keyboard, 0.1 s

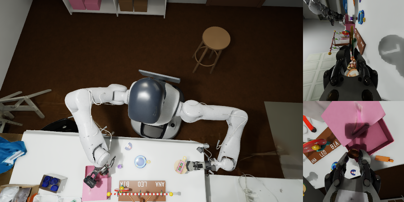R -317 1178 -89, -13 89 -43, -83 14 53, 33. L 242 1208 -54, -98 19 -6, 18 98 6, 6. Camera 1340, 0 95 32, 100 0 0

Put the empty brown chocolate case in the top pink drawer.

R> a2 f2 s2 x33 L> x6
